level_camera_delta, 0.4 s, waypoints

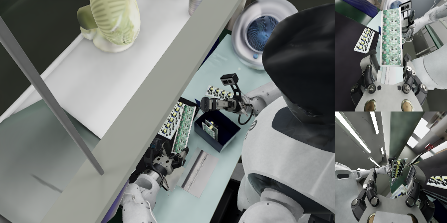R 158 943 545, -82 -51 -25, -56 72 41, 87. L 37 978 381, 54 26 80, 79 -49 -38, 68. Camera 1187, 0 88 48, 100 0 0

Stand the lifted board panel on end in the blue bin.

R499500499499500500501 L531472524501502479459
